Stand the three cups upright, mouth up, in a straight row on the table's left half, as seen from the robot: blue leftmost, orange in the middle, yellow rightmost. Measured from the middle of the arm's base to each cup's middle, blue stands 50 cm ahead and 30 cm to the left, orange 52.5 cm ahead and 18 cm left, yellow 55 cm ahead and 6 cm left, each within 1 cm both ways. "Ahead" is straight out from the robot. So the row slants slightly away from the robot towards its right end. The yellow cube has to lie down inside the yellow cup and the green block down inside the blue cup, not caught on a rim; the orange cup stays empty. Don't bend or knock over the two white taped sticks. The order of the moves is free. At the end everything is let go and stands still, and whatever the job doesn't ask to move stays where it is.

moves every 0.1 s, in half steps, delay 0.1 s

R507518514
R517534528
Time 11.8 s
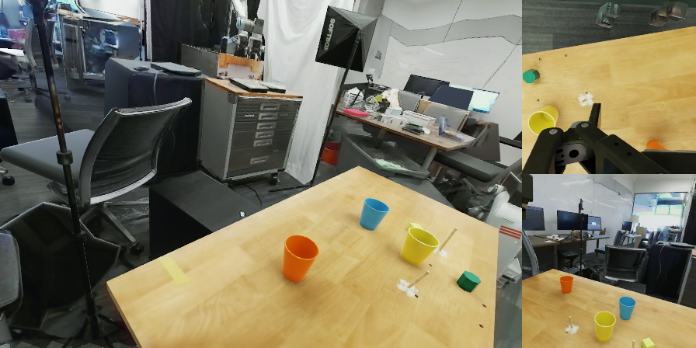C526 R609512318502599490420496440088e677420231

R540570551
R562602571502502499500
R582630585502502499500
R590644591504504499500
R594652594504504501500
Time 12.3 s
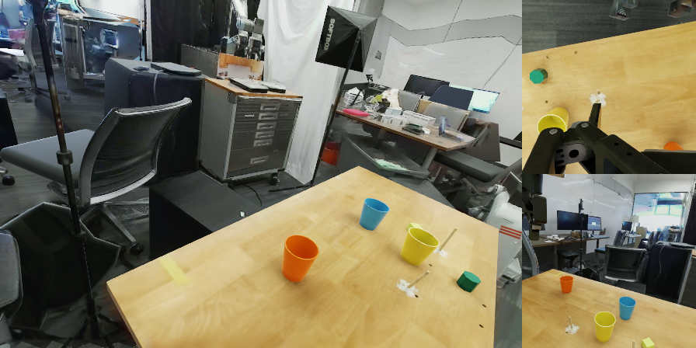C526 R617526327501600491418496442088e674418237

R594652596506504500500
R594654596506506500500
R595654597506506498500
R595656597506506498500
R596656599506504498500
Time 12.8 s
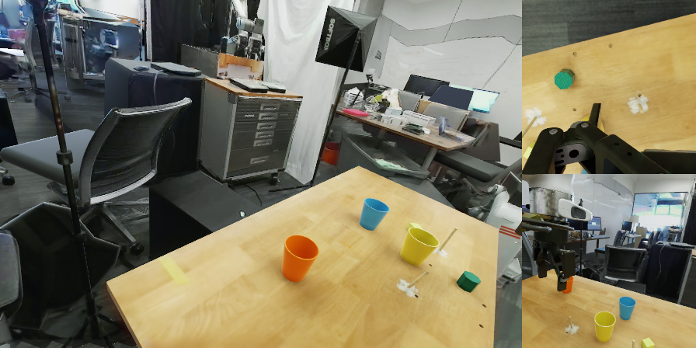C526 R634553343499600496415497447088e665417257

R593658603506504498500
R591658610504504499500
R583654604504504499500
R573652597
R547632570
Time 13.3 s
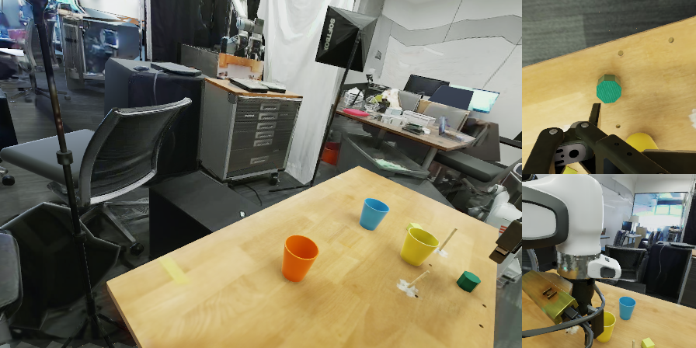C526 R652580358499600500413499451088e655425285

R525612546
R505572532
R496540525
R493514522
R493502522
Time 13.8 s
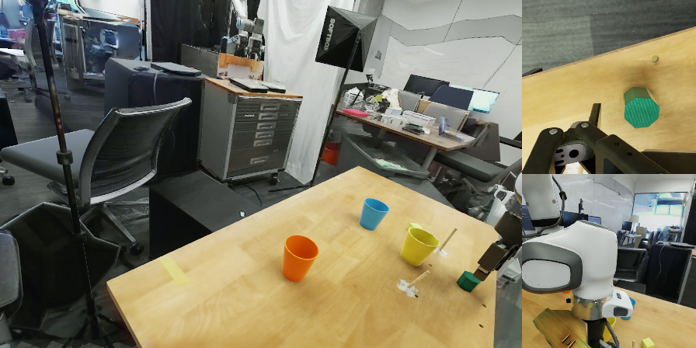C526 R657596363501600499413500451088e653436302

R496498518
R497500516
R498500511
R498502507
R499504503
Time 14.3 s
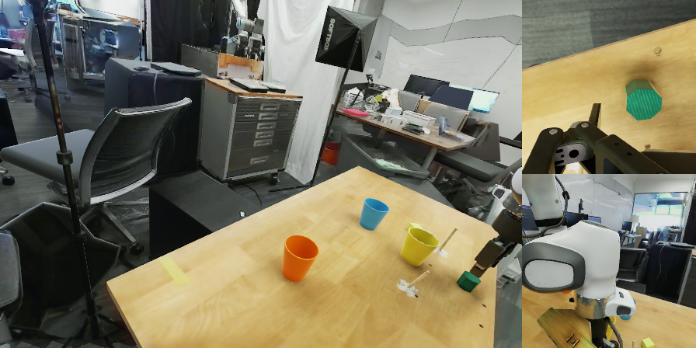C526 R657596365499600500413500450088e653437303

hold
hold
hold
hold
R498506507500500500469
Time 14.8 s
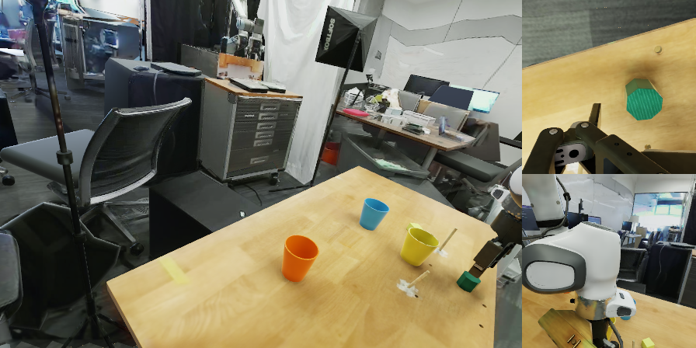C526 R656596365499600500413499450088e653437303

R495514515500502500469
R493526515500504500471
R492536513500504500481
R493538509499504498491
R496538508499504498500
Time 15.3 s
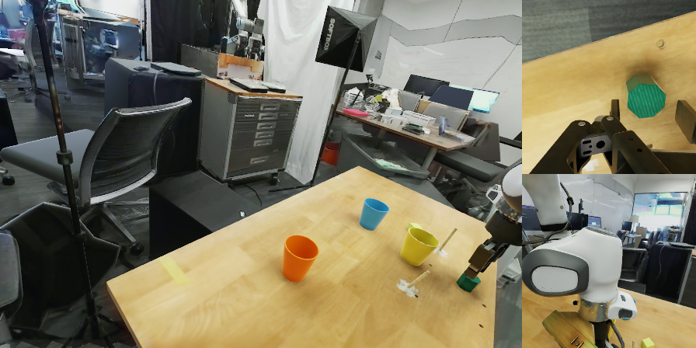C526 R655599367499600500413499451056e652439306

R498532505
R498526505
R497518499
R500514494
R500508494
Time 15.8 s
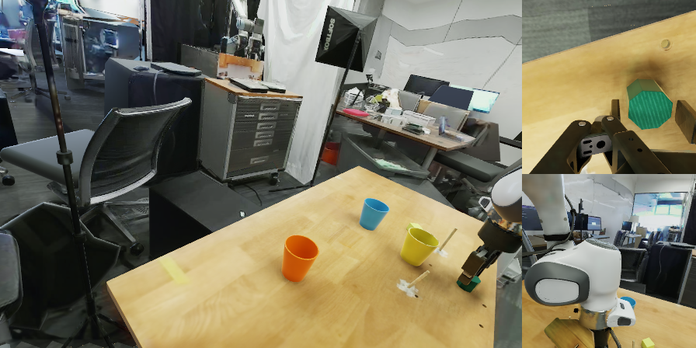C526 R655605367500600499413499451056e652443309

R501504496
hold
hold
hold
R499498496
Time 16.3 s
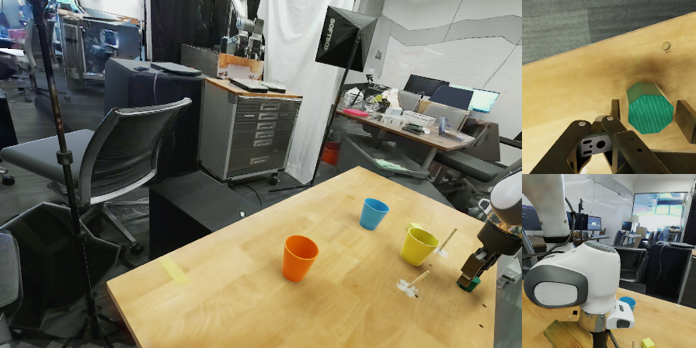C526 R655606367500600500413499452056e652444310

R499498496
R499498496
R501498496
R501498496
R501498496
R501498497
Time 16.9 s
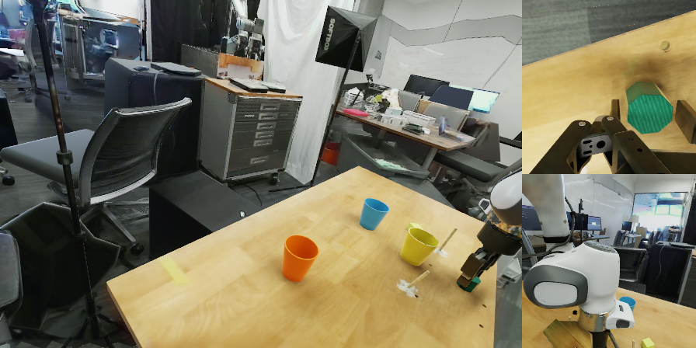C526 R655606366500600500412500452056e652444310

hold
hold
hold
R500496500500500500460
R500496500500500500460
R500496500500500500460
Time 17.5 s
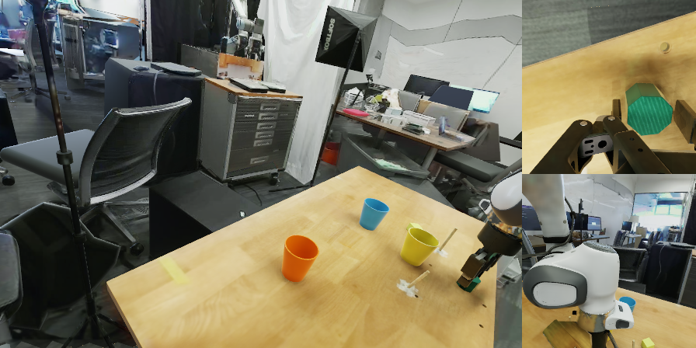C526 R655606366500600500412500453049e652444310

R500496500500500500460
R500488494500500500462
R500480487500500500462
R500464489500500500462
R499450492
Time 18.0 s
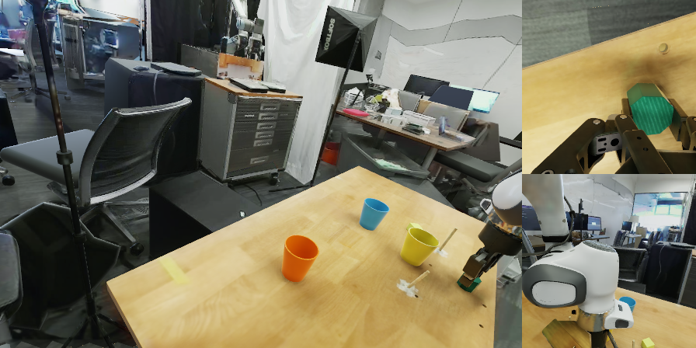C526 R655605366500600500412500453037e652443309

R494420500
R489398506
R475376518
R463366528
R447376547
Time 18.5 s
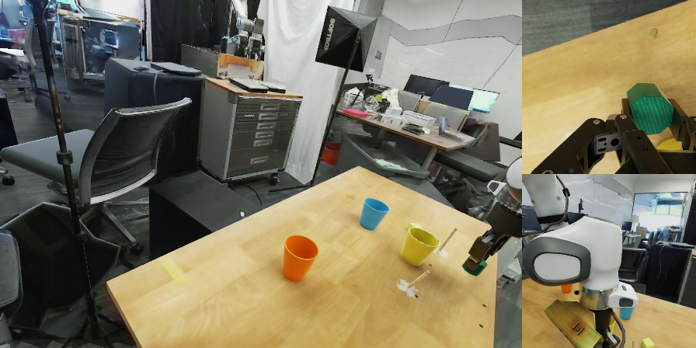C526 R653591369500600502412500453037e651435301

R435394566
R419426593
R409454614
R399486632494500496490
R393512643494500496490
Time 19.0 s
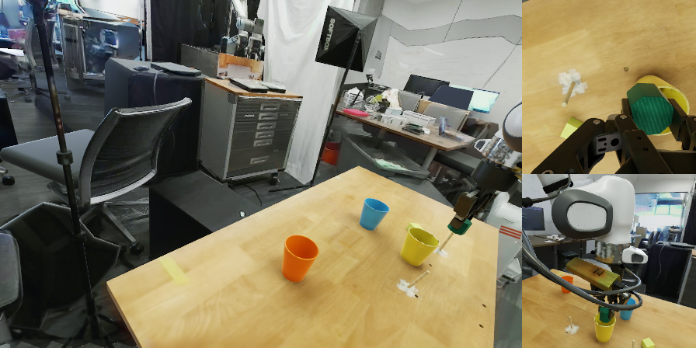C526 R638572382497600503412499453037e649431294

R387534652494498494490
R383546653494498494490
R391550646494498494490
R399548637494498496490
R424552608494500496490
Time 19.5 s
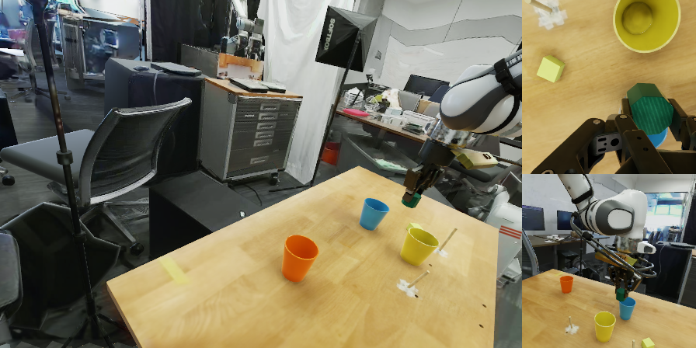C526 R618573404497600502412499453037e640443305

R445556584496500495490
R467546555496498495490
R481534535496498495490
R489522521494498496490
R493512515495498498490
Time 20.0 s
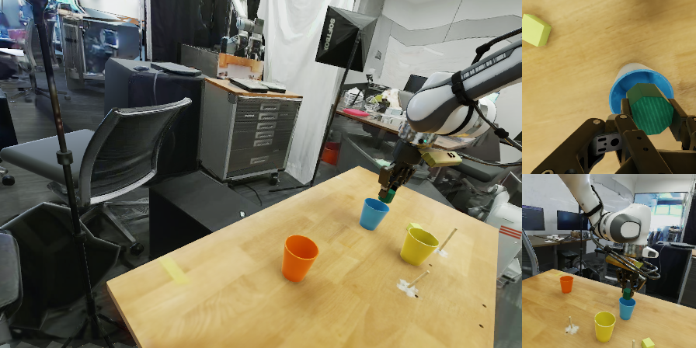C526 R610579415498600502412499453037e636455313

R494508513
R495510510
R497510510
R498508511
R500502511
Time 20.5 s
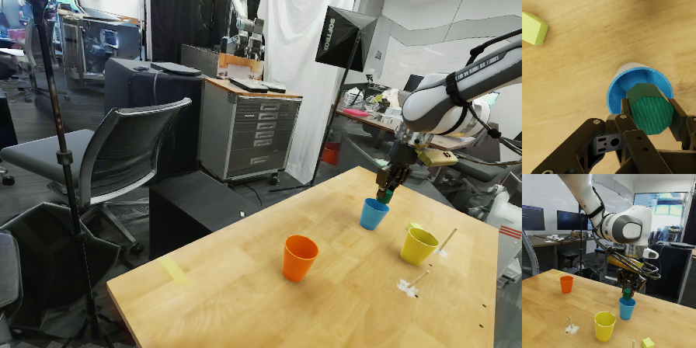C526 R609580416499600500412499453037e635457315

R500498506
R501496504
R502496499
R501496497
R501498496
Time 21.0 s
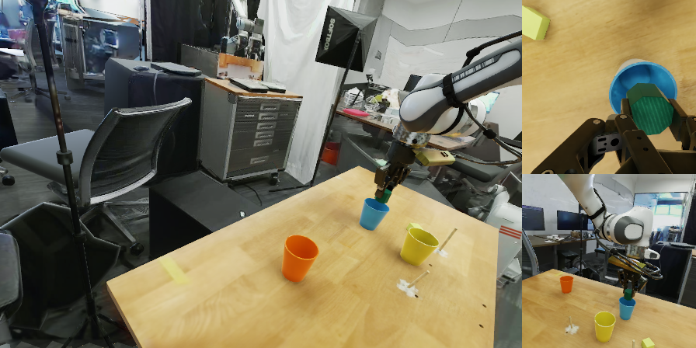C526 R609581418499600500412499452037e635459316

R501498496
R501498496
R501498496
R501498496
R501498496
R501498496
R498506501
R496512508
R495524508
R495536508
R493542509
R491544512
R489540517
R488536519
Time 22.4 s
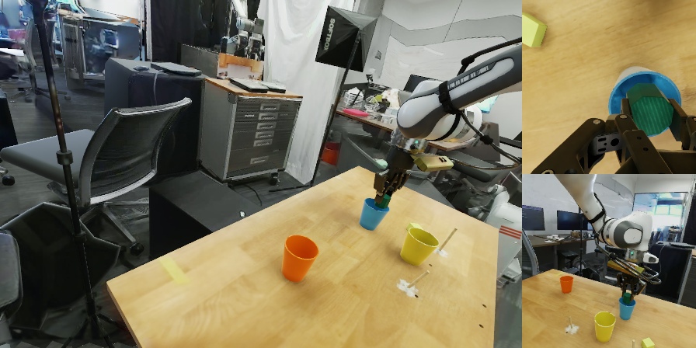C526 R609585416500600498412499452037e635461317

R487532522
R487528522
R489526517505502502490
R491522510505502502490
R491518510505500502490
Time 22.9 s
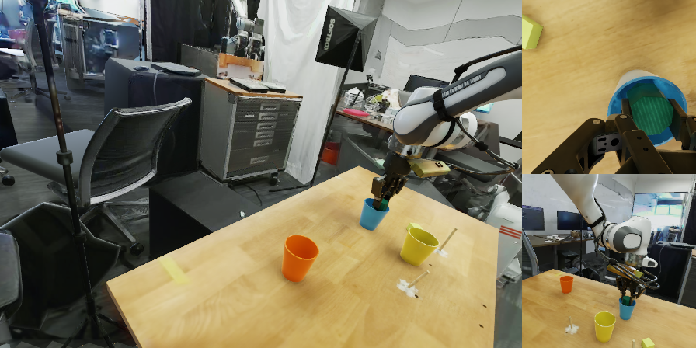C526 R609589416501600498412499453037e634464318

R491514512505500502490
R491512512505500502490
R491510512505500502490
R491510512505500502490
R491510512505500502490
R493510509
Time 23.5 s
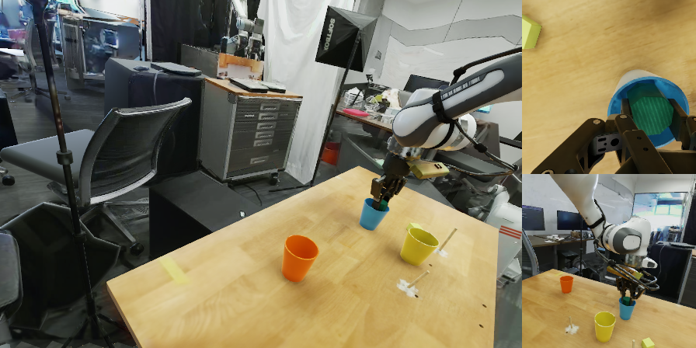C526 R609590416501600498412500453037e634464318

R494508506
R498504505
R499500503
R499498503
hold
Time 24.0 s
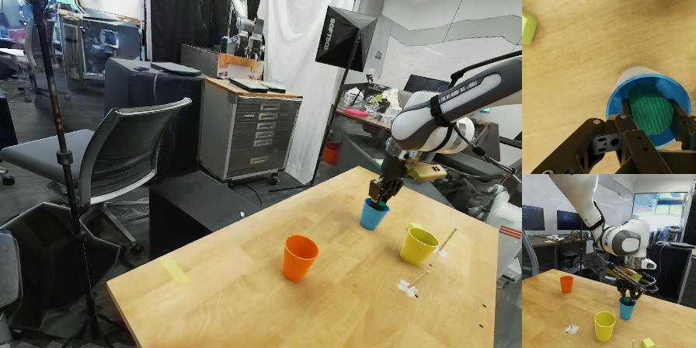C526 R608591417500600500412500452037e634465318

hold
R499498503501500502514
R500498500501500502505
R500500500501500502505
hold
R500494494
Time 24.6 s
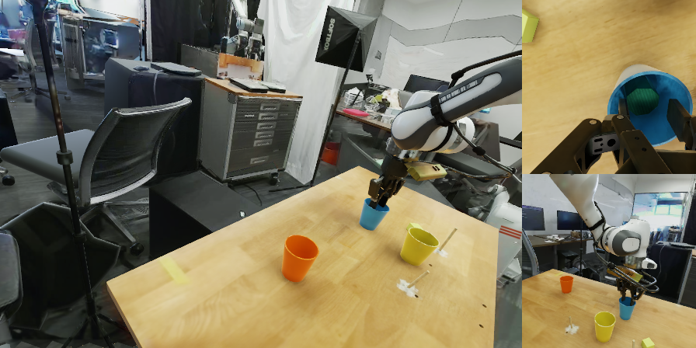C526 R609591418500600500412500453042e634465318

R502490487
R502484487
R503476486
R501466491
R500458494
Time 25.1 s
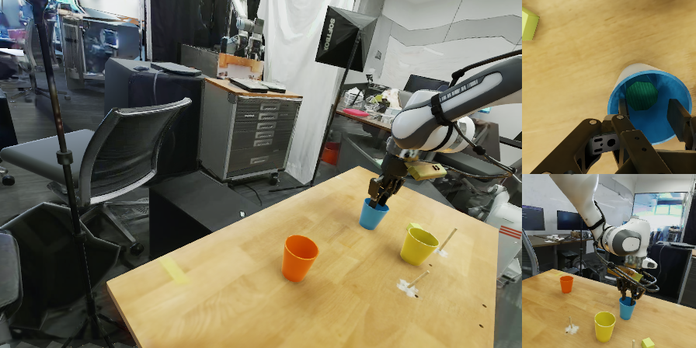C526 R608590418499600501412500453042e634465318

R501466491
R503474486
R506484483495500498500
R508490480493500498500
R508490480493500498500
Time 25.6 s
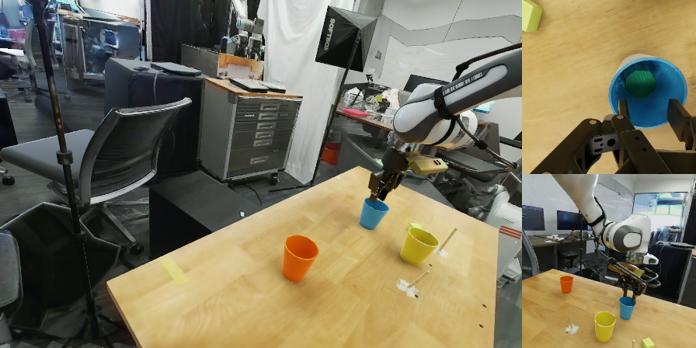C526 R607587420499600503412500453042e634463318

R506490481493500498500
R505490485
R505490490
R505494492
R504498494
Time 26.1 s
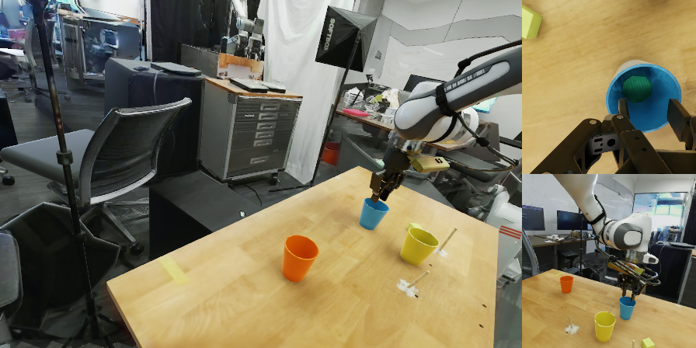C526 R608585418499600500412499453042e635462317

R505502496
R505504496
R504502499
hold
hold
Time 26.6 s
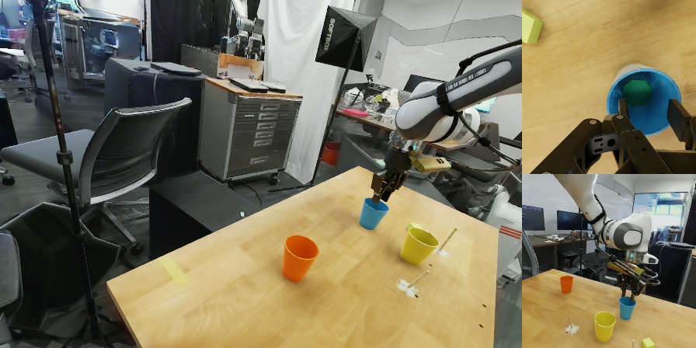C526 R608586417499600499412499453042e635462317

hold
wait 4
R512488498502500499540
R525474493502500499540
R566480499502512499540
R601488508502524499534
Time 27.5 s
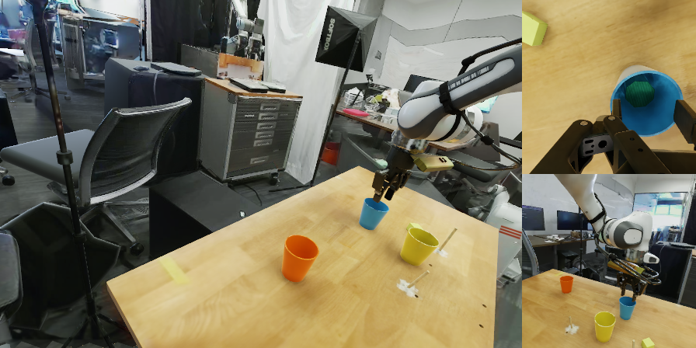C526 R611584417500600499411499454058e636460317

R644508509503548501524
R669526509501568504515
R666540506501570504506
R651548505501562504500
R599556504503542503500
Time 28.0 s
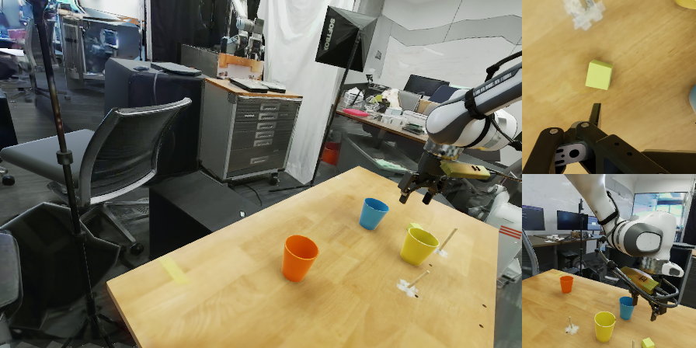C526 R639586418501600499402501482087e642458318

R557564505503526501500
R519554506503514501500
R497540510503508501500
R490526514503506501500
R488516515503506503500
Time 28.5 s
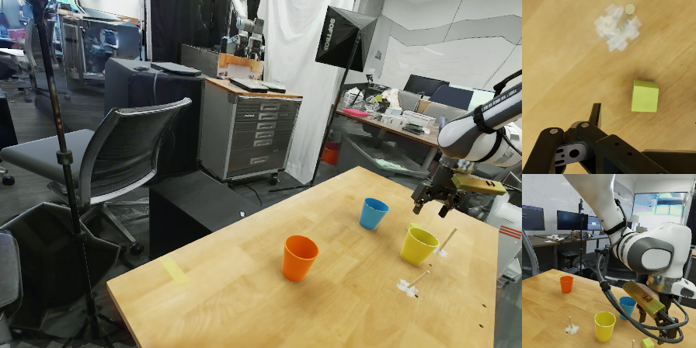C526 R651593416501600499400501495087e646460320

R489512517503504503500
R490514514
R494512513
R498510511
R499504509
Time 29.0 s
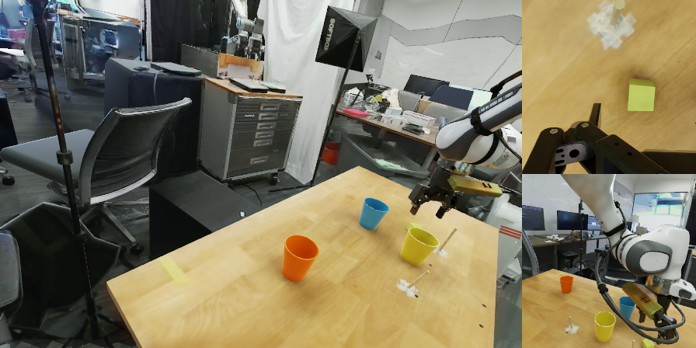C526 R649594417500600500400500497087e646461320

R502500506
R501498504
hold
hold
hold
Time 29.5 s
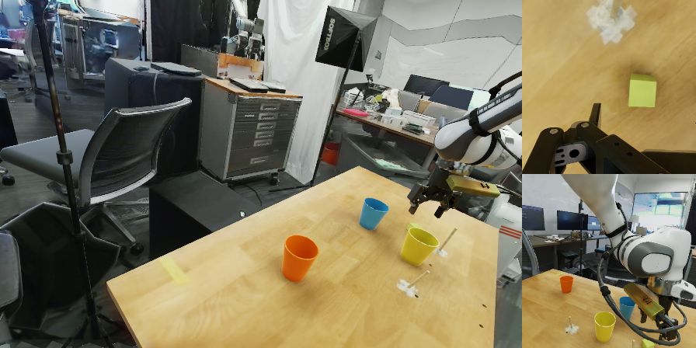C526 R649594419499600501400499498087e646462321

R499500496
R501500496
R501500496
R501500496
R501500496
R501500496
R501508502497500499463
R501516508497500499463
R499530509499500498465
R499542509500500500475
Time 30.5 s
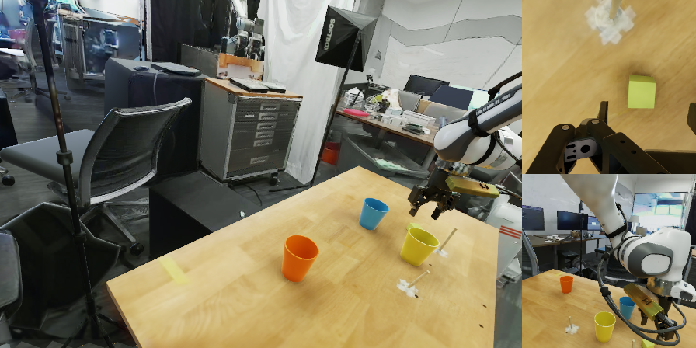C526 R649596419499600500400499497070e646463321

R499544509500500500485
R500542511502500499495
R501534515
R500526517
R500520511
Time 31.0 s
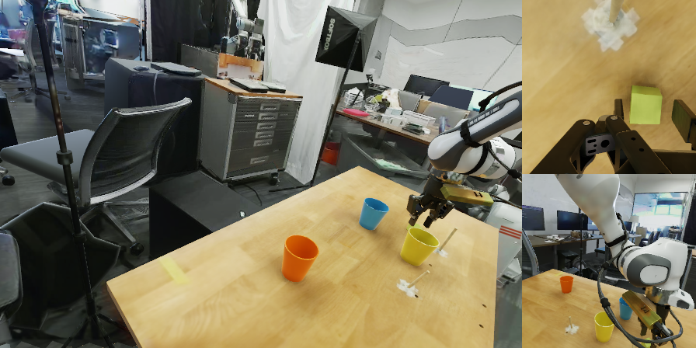C526 R649603418500600498400500497050e646467323

R500516506
R499510504
R500506506
R500502506
R500500506
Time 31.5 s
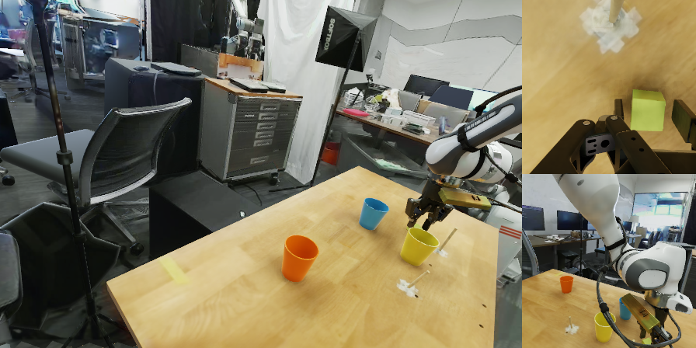C526 R649605418500600499400500497050e646469324

R500500506
R500500506
R499500504
hold
hold
hold
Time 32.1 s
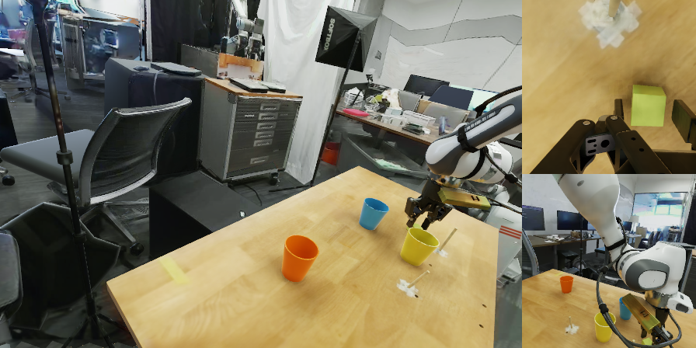C526 R649605419500600501400500497050e646469324

hold
hold
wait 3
R499498498498500501460
R499498498498500501460
R499498498498500501460
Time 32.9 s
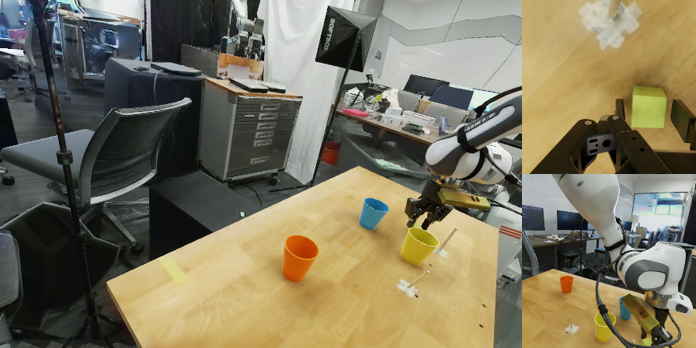C526 R649605419500600501400500497043e646469324

R499498498498500501461
R500488494498500501469
R500480487498500501469
R498460484498500501469
R497440480
